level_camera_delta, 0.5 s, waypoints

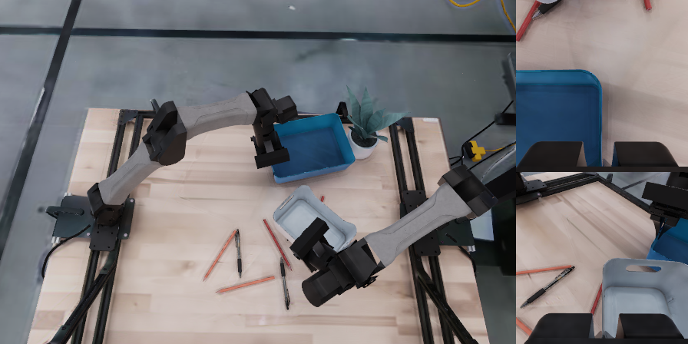R 129 898 210, -55 57 62, 69 -11 72, 1. L 58 975 517, 20 94 -27, -97 14 -22, 3. Camera 1031, 2 91 42, 100 -3 0

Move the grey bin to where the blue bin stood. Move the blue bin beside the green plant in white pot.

R501500501500500500499 L494511494494501505545
